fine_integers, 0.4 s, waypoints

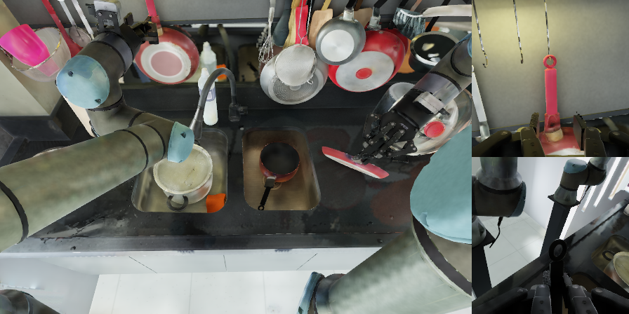R 395 -313 431, -44 64 -63, 70 68 20, 16. L 706 235 594, 99 -7 -15, -9 -99 -9, 43. Camera 73 3 922, 55 -1 -83, -2 -100 0
39479,-31332,43086,-8068,-21985,-6417,1571,70617,23522,59358,-23632,1967,-20379,4308

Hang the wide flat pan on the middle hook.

43984,-32030,46043,-11266,-18963,-8594,0,70617,23522,59354,-23628,1959,-20385,4261
